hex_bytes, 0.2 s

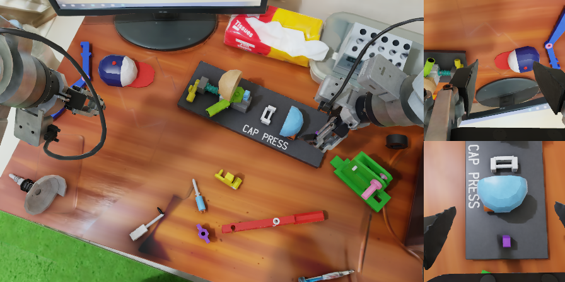R 191 748 288, -45 87 21, 42 0 91, 91. L -214 635 277, 14 95 28, -91 1 42, 55. Camera 842, 0 95 31, 100 0 0

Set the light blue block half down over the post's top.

7FC80686C8008008000007F7800800800800800661
